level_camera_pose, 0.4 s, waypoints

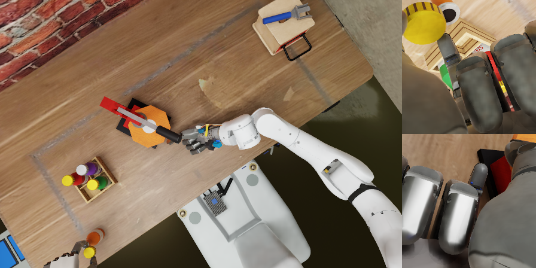R -97 915 39, -89 8 -46, -10 -99 3, 24, tips -65 -144 231, -61 -177 232, -33 -144 134, -12 -146 130, 7 -153 122. L -335 839 -304, 0 100 0, -54 0 84, 31, tips -55 144 218, -56 187 220, -24 149 122, -4 151 119, 16 156 110. Camera 979, 1 100 7, 100 -1 0
R476729260411508454490401503024t500500500i500500500m500500500r500500500l500500500 L416710174500600500446500584031t500500500i500500500m500500500r500500500l500500500

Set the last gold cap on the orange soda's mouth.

R476729260411507455490401503027t500499500i500501500 L412710177500600500446500584000
